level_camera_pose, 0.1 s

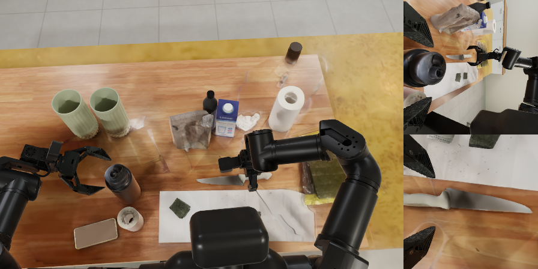R 184 1221 387, -1 100 0, -16 0 99, 95. L -294 992 319, 90 43 -9, -8 -4 -100, 95. Camera 1235, 0 90 43, 100 0 0
R546805347499600500484500599095 L426748330590543491492496400095

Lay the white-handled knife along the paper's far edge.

R546805347499600500484500599094 L422734328592539495495498400095
